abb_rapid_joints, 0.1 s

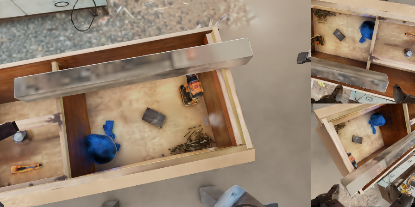R joints 42 -105 108 -87 -59 -25, 441 -395 720, 33 41 -85, 32 80 51, 88. L joints 70 -122 123 -113 -87 -33, 389 326 708, 37 -8 -92, -20 96 -17, 87. Camera 292 -15 1229, 21 -3 -98, -14 -99 0
T_ROB_R: MoveAbsJ [41.9,-105.3,108.2,-87.3,-58.8,-24.6], vmax, fine, tool0;
T_ROB_R: g_MoveTo 87.6;
T_ROB_L: MoveAbsJ [69.7,-121.9,123.2,-113.0,-87.1,-32.5], vmax, fine, tool0;
T_ROB_L: g_MoveTo 87.1;

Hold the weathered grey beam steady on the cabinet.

T_ROB_R: MoveAbsJ [41.6,-90.6,104.6,-82.6,-53.6,-16.4], vmax, fine, tool0;
T_ROB_L: MoveAbsJ [68.4,-116.1,129.1,-120.8,-91.1,-41.2], vmax, fine, tool0;
